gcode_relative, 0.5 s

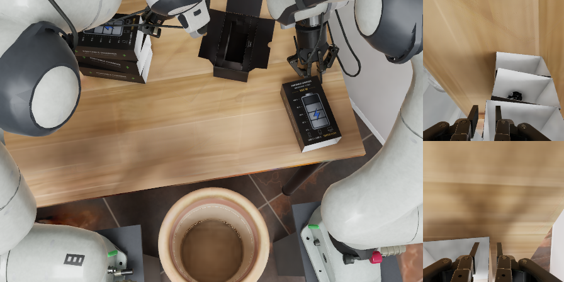R 402 -331 28, -54 -15 -83, 14 -99 9, 25. L 559 107 150, 21 52 -83, -97 22 -10, 26. Camera -59 15 1013, 31 -4 -95, -13 -99 0

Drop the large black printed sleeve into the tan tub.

T1 G91 G1 X-1.3 Y0.1 Z-1.6 A0.0 B0.2 C-0.1 S25.6
T2 G91 G1 X0.4 Y0.6 Z0.6 A0.5 B0.1 C0.0 S0.3
